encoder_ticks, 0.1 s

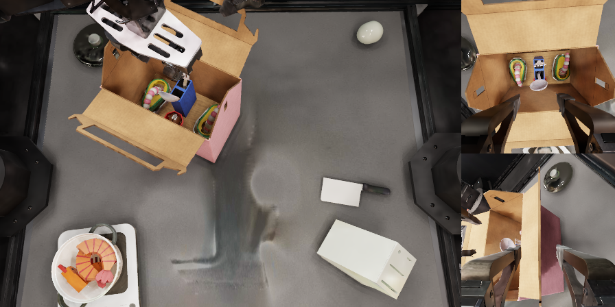R joints -43 10 4 51 50 -27, 259 -5 227, -11 78 -61, 71 -37 -60, 40. L joints 19 4 -5 6 88 -38, 150 103 233, 8 -4 -100, -52 -85 -1, 47. Camera -107 -8 698, 24 1 -97, -1 -100 -1
1559,2158,2091,2630,2621,1736,40,2265,2093,1992,2112,3055,1615,47

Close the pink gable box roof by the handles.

1563,2167,2090,2629,2621,1729,40,2231,2029,2016,2140,3046,1677,49
